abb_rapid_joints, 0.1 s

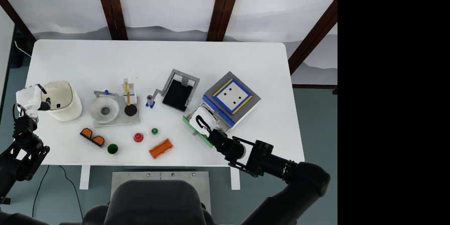R joints 65 -45 -4 103 -125 13 -18, 414 -184 101, -1 3 -100, 68 74 2, 14, tips -54 128 175, -63 169 193, -61 125 142, -81 131 131, -100 135 121. L joints -28 54 -52 -91 95 3 37, 505 414 186, 55 -33 -77, 82 40 41, 15, tips 44 113 194, 51 159 205, 49 121 147, 71 121 140, 92 120 134. Camera 59 -41 1165, 36 -1 -93, 0 -100 1
T_ROB_R: MoveAbsJ [65.2,-44.5,-4.2,102.5,-125.1,13.1,-17.7], vmax, fine, tool0;
T_ROB_R: g_MoveTo 13.7;
T_ROB_R: Set_thumb [-54.5,128.1,175.1];
T_ROB_R: Set_index [-62.5,168.6,193.0];
T_ROB_R: Set_middle [-60.5,125.3,141.7];
T_ROB_R: Set_ring [-80.6,130.7,131.3];
T_ROB_R: Set_little [-100.4,135.3,121.4];
T_ROB_L: MoveAbsJ [-27.5,54.4,-51.9,-90.6,95.3,2.9,36.6], vmax, fine, tool0;
T_ROB_L: g_MoveTo 14.8;
T_ROB_L: Set_thumb [44.1,113.5,193.7];
T_ROB_L: Set_index [50.9,159.0,205.1];
T_ROB_L: Set_middle [48.6,120.5,146.9];
T_ROB_L: Set_ring [70.6,121.0,139.8];
T_ROB_L: Set_little [92.1,120.3,134.1];

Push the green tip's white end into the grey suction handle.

T_ROB_R: MoveAbsJ [63.1,-49.8,-2.2,107.0,-124.9,15.8,-20.2], vmax, fine, tool0;
T_ROB_R: g_MoveTo 11.7;
T_ROB_L: g_MoveTo 13.6;
T_ROB_L: Set_thumb [44.1,113.1,193.7];
T_ROB_L: Set_index [50.9,159.2,205.2];
